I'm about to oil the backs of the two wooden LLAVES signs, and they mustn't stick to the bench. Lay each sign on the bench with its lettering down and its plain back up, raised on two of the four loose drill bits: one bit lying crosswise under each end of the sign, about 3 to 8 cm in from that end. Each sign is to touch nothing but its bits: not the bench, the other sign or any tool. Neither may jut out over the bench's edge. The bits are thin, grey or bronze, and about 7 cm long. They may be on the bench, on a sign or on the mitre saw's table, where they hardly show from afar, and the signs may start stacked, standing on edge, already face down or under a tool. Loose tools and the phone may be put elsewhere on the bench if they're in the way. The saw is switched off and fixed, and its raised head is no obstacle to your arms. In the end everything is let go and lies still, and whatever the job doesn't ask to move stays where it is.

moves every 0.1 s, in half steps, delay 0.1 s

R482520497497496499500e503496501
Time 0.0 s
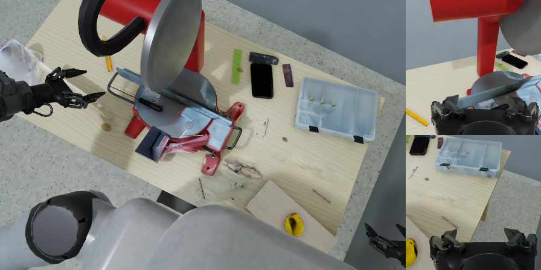C573 R630711248504581559600499496090e585624125 L430677344562559552566497425089e369644219

R434570490491486497500e510488505
R365620479484474497500e518476511
R300632473484466503500e524470515
R271608468490464509500e527468518
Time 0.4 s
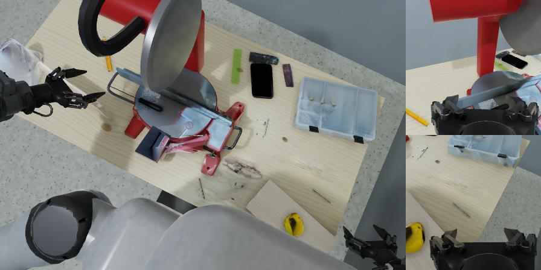C573 R609729245499585553599495510090e587621127 L430677344562559552566497425089e369644219

R286568471497470511500e525472517
R350536478499482511500e516482511
R427512488498492507500e508494506
R482502497
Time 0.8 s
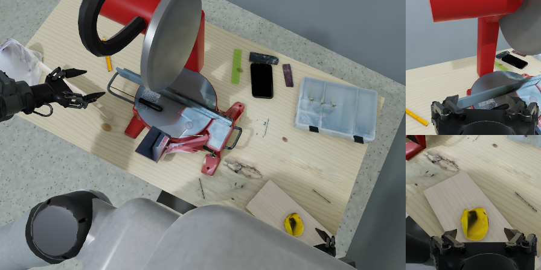C573 R580738241487585551597500524090e590617129 L430677344562559552566497425089e369644219

hold
hold
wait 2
R496510508
R494518515
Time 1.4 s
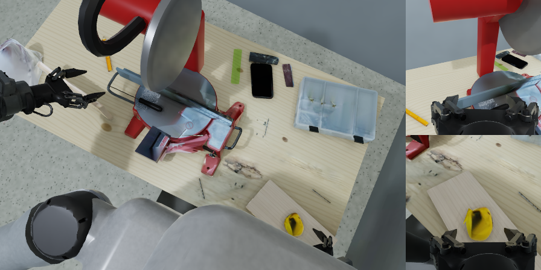C573 R580739242487585551597500525090e592618130 L430677344562559552566497425089e369644219

R494524519
R494524521
R494524519
R495526516
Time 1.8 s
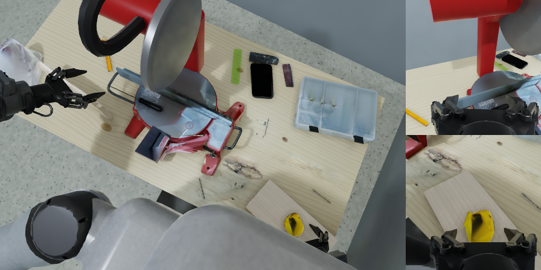C573 R579743245487585551597500524090e598621134 L430677344562559552566497425089e369644219

R496528514
R497518509
R497508505500500500460
R501502502502500499460
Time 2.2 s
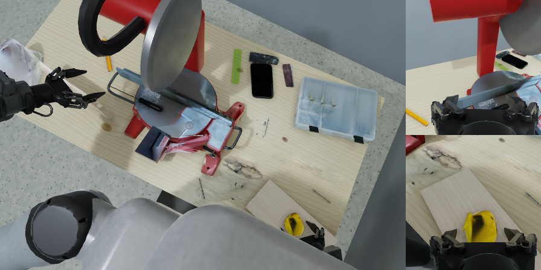C573 R578747247487585551597500525081e602624138 L430677344562559552566497425089e369644219

R500500500502500499461
R502500499500500500478
R502500499500500500478
R502500499500500500478
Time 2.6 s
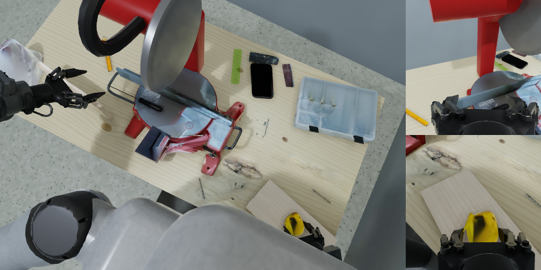C573 R578747247487585551597500525065e602624138 L430677344562559552566497425089e369644219

R503490501
R503478503
R504476505
R506476513
R509478516
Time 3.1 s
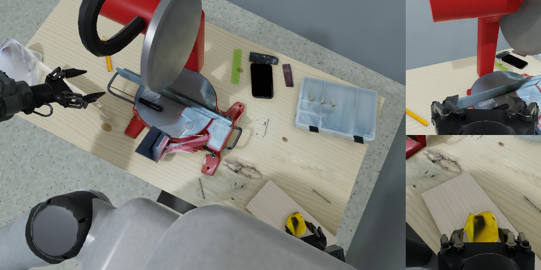C573 R579744247487585551597500525065e600623136 L430677344562559552566497425089e369644219

R509474522
R509476520
R508482518e509494508
R508486516e512492511
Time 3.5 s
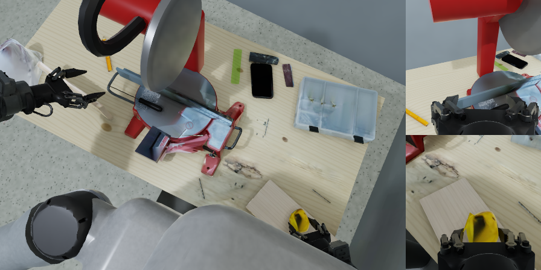C573 R581740251487585551597500525065e600623136 L430677344562559552566497425089e369644219

R504490513
R504492511
R503494510
R504494511
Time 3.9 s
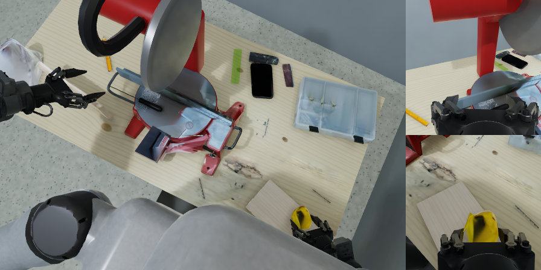C573 R582738253487585551597500525065e602623137 L430677344562559552566497425089e369644219

R506494511
R506492511
R506492511e512490511
R504494511e513488513
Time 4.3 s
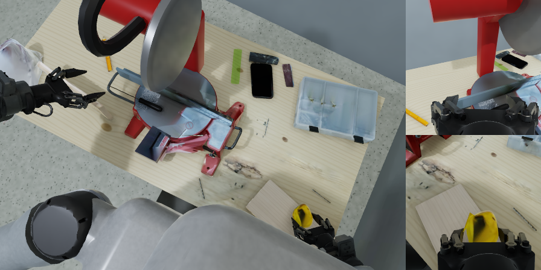C573 R583737254487585551597500525065e602623138 L430677344562559552566497425089e369644219

R502496508
R504496507
R507494508
R505494509
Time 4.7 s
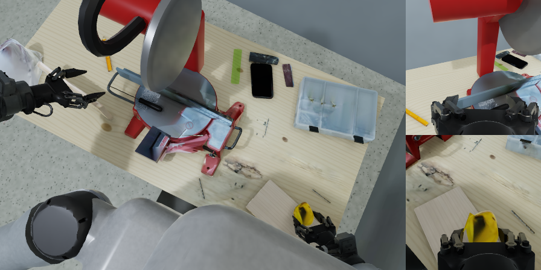C573 R583737255487585551597500525065e604622140 L430677344562559552566497425089e369644219

R506494511
R502496508e509492510
R502496506e507492508
hold
